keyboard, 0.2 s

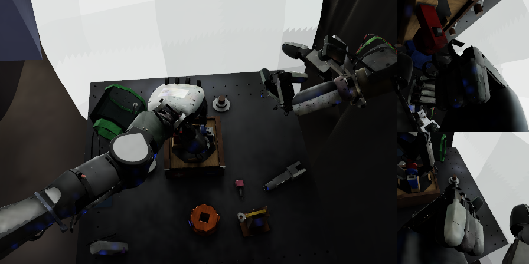R 159 536 478, -33 41 85, 65 -55 52, 45, tips 39 106 68, 42 36 74, 23 74 2, 36 73 -13, 47 71 -29. L 9 603 351, 71 70 3, -3 -1 100, 24, tips 34 -96 76, 32 -43 79, 25 -73 17, 41 -70 5, 56 -67 -8. Camera 690, 0 86 50, 100 0 0

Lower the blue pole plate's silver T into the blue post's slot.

R> z5 L> f4 x24
